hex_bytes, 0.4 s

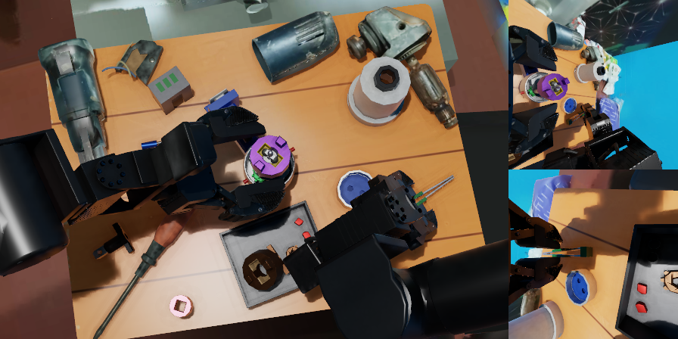R 220 996 151, 43 87 26, -52 0 85, 15. L 22 905 195, 79 56 27, 33 0 -95, 63. Camera 1016, 0 98 19, 100 0 0

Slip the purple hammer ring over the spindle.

7ED8097F87F58058037288008008008008008003A3
